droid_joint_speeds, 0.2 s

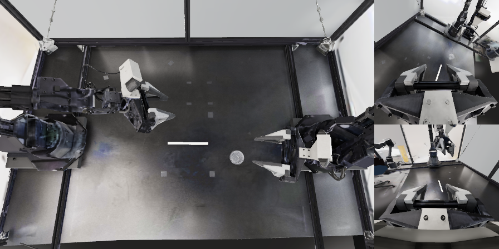R joints 57 -15 83 70 -75 -21, -49 -202 169, 14 98 -12, 99 -15 -2, 60. L joints 9 -17 45 -1 5 -17, 68 56 210, 13 -83 -55, -91 -32 27, 60. Camera -158 -10 809, 28 2 -96, 1 -100 -1

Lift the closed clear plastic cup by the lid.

[0.24, 0.77, -0.05, 0.24, -0.20, 0.66, 0.00, 0.03, 0.37, -0.55, 0.13, 0.73, -0.42, 0.00]
